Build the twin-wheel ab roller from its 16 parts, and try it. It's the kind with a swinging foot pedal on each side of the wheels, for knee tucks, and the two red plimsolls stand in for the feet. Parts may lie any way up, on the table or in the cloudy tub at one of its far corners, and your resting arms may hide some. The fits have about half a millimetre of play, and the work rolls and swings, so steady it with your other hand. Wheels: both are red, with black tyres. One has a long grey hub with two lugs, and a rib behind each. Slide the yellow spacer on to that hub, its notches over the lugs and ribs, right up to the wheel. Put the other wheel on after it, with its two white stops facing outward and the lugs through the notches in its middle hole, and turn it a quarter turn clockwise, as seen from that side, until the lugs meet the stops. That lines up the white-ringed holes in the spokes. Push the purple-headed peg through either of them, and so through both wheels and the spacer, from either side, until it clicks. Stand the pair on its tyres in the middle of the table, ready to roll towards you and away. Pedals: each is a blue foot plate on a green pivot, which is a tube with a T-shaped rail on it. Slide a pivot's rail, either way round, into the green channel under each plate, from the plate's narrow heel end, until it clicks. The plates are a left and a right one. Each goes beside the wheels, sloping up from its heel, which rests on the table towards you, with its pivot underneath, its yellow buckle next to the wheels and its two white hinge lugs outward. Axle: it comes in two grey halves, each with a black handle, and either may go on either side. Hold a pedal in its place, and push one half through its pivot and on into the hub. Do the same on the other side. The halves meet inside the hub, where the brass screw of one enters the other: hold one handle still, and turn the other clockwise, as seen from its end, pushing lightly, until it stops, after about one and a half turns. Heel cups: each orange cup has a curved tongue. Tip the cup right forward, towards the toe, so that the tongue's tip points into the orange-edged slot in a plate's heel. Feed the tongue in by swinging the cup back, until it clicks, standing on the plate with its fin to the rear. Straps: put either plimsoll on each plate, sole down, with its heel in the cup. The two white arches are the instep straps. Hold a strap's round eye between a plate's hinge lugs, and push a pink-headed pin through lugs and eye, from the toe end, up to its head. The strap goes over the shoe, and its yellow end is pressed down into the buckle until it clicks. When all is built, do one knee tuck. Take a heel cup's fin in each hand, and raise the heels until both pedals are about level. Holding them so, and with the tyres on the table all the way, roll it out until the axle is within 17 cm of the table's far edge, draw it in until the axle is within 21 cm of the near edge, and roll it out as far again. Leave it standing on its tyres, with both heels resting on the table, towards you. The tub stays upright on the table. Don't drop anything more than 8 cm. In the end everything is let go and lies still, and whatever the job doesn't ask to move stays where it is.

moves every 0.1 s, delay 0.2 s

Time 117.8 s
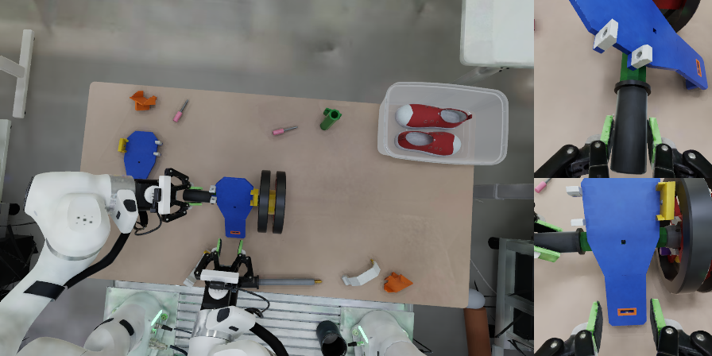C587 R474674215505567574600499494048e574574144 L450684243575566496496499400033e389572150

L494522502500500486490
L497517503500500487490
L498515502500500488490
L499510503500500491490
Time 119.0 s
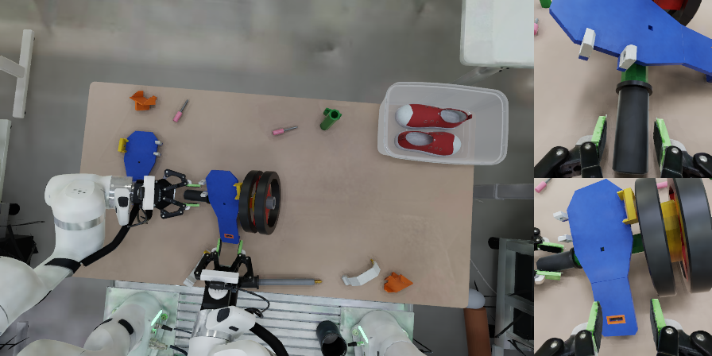C587 R474674215505567574600499494048e574574144 L447698243591541496495499400047e392576169

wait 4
L493497500
L486493501
L479486500500501500529
L478480500499501499529
L476471501499501500527
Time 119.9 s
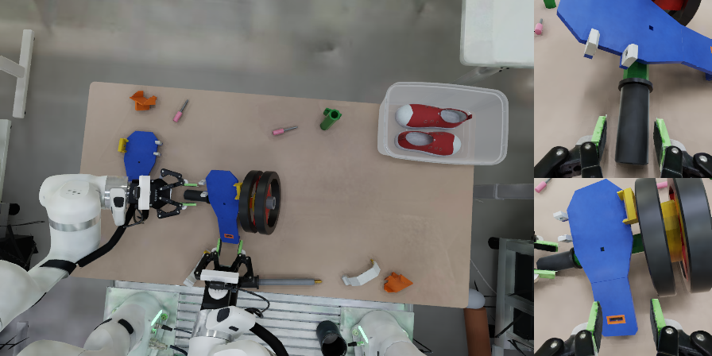C587 R474674215505567574600499494048e574574144 L442695243591542496496500400049e391575166

L473465501500501500518
L483477500500500500509
L495495498
L504507498
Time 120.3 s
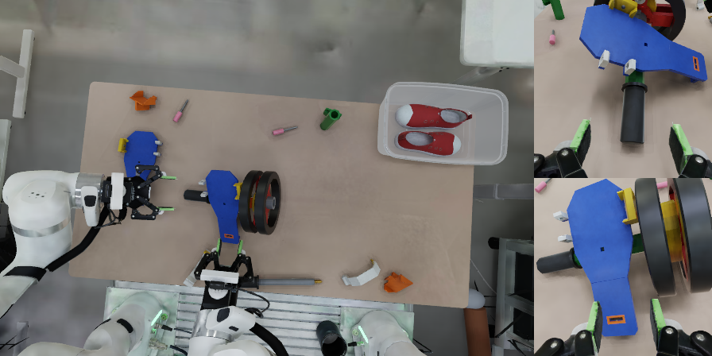C587 R474674215505567574600499494048e574574144 L433682244591541497496500400077e387573160

L501503502
L498499501
hold
hold
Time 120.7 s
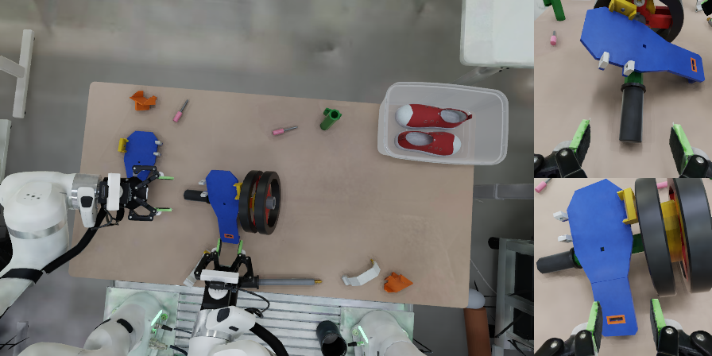C587 R474674215505567574600499494048e574574144 L433684244591541496496500400077e387573159

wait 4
R500500500498487485500 L496501501496496504500
R500500500497474471500 L492502503493491507500
R500500501497471468500 L491500502494489509500
R500500501497471468500 L492500500493489509500
